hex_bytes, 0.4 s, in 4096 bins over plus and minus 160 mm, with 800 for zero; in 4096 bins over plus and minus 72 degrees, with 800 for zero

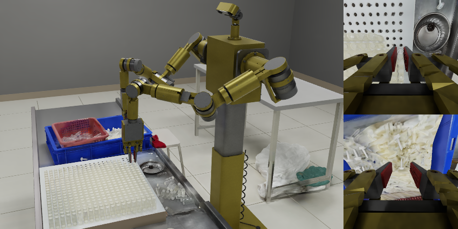R -252 771 1933, 0 100 -1, 24 -1 -97, 39. L -181 787 1560, -5 99 14, 94 0 34, 14. Camera 894, 0 34 94, 100 0 0

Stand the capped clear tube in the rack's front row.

8008008008008008008357EA7F5849800800800E18
